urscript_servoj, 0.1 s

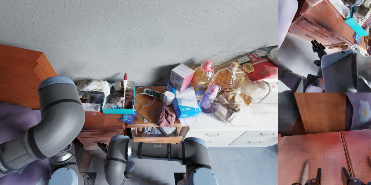R joints -6 -190 -85 91 64 -84, 320 301 150, 53 85 -5, 10 0 100, 36. L joints 29 -68 -114 -128 82 98, 81 508 640, 43 -49 -76, 25 -74 62, 88. Camera -98 -43 1299, 64 2 -77, 1 -100 -2
servoj([-0.1082, -3.3105, -1.4751, 1.5865, 1.1207, -1.4675]) # right
rq_move(149) # right
servoj([0.5086, -1.1876, -1.9907, -2.2314, 1.4346, 1.7056]) # left
rq_move(0) # left

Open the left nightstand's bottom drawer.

servoj([-0.0895, -3.4824, -1.3526, 1.6906, 1.0478, -1.5719]) # right
